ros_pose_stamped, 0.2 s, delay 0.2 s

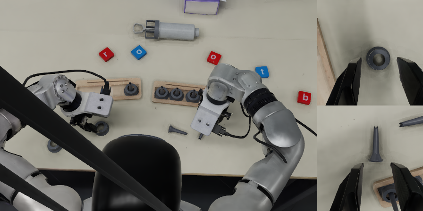R 298 -129 46, -12 5 -99, 40 92 0, 34. L 270 142 46, -8 -45 -89, -99 14 2, 43. Camera -77 -31 955, 40 3 -91, 7 -100 0
right_pose: {position: {x: 0.2979, y: -0.1292, z: 0.0460}, orientation: {x: -0.202, y: -0.977, z: -0.014, w: 0.067}}
right_gripper: {position: 0.0340}
left_pose: {position: {x: 0.2701, y: 0.1417, z: 0.0458}, orientation: {x: 0.637, y: -0.734, z: 0.148, w: 0.182}}
left_gripper: {position: 0.0433}

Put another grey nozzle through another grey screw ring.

right_pose: {position: {x: 0.2994, y: -0.1302, z: 0.0461}, orientation: {x: -0.202, y: -0.977, z: -0.011, w: 0.063}}
right_gripper: {position: 0.0333}
left_pose: {position: {x: 0.2682, y: 0.1416, z: 0.0437}, orientation: {x: 0.634, y: -0.738, z: 0.144, w: 0.182}}
left_gripper: {position: 0.0431}
